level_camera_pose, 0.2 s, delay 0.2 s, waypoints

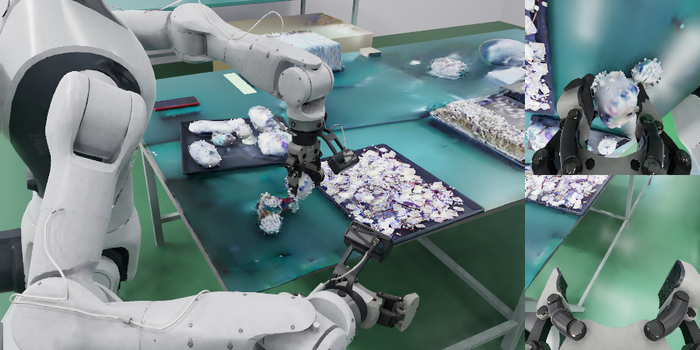R 201 566 562, 62 34 70, 75 0 -66, 121. L 93 578 900, 1 100 -6, -71 -4 -70, 46. Camera 690, 0 52 85, 100 0 0
R550641390562534570575500434121 L523644475501600494429496430046

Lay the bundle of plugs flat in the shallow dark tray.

R550642390563534570575500434121 L518644483502600494429497430001
